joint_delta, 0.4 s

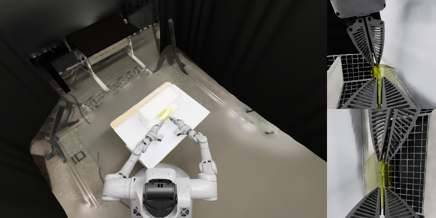R joints -32 -18 -12 -51 -88 40 -15, 672 -74 63, 72 64 -25, 19 17 97, 6. L joints 48 15 27 -79 78 -7 1, 631 -9 65, 84 -49 -25, -21 13 -97, 7. Camera -111 -13 1447, 54 0 -84, 1 -100 0

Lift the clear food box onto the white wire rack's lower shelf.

R500496488499509491502494 L499500501502499499499493
